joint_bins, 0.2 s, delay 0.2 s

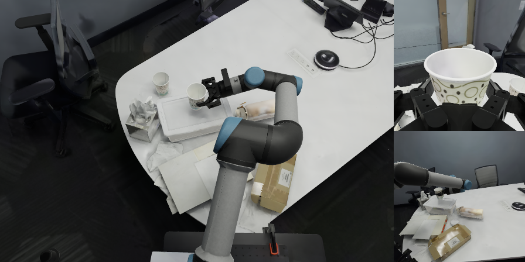R joints -195 -26 50 -56 -28 -152, 760 160 226, -16 96 -25, 99 16 -1, 77. Camera 31 171 1310, 46 -1 -89, -1 -100 0

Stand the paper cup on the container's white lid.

128 131 128 124 128 128 230
